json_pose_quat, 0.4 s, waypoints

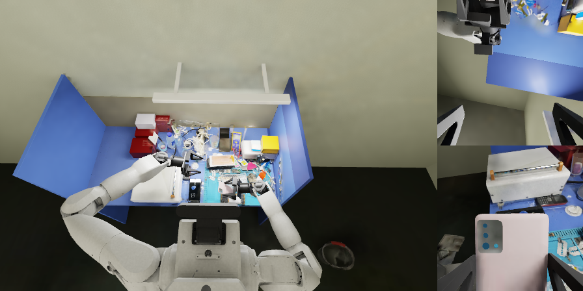R 407 -65 156, 6 92 -39, 99 -10 -9, 71. L 495 78 297, -10 -99 -10, 98 -8 -16, 89. Camera 18 -21 1404, 48 0 -88, 2 -100 1
{"right": {"position": [0.407, -0.065, 0.156], "rotation": [0.397, -0.634, -0.540, -0.386], "gripper": 0.071}, "left": {"position": [0.495, 0.078, 0.297], "rotation": [0.409, 0.509, 0.541, -0.530], "gripper": 0.089}}

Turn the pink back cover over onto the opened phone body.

{"right": {"position": [0.402, -0.091, 0.127], "rotation": [0.299, -0.672, -0.614, -0.287], "gripper": 0.065}, "left": {"position": [0.490, 0.080, 0.291], "rotation": [0.401, 0.506, 0.547, -0.533], "gripper": 0.090}}
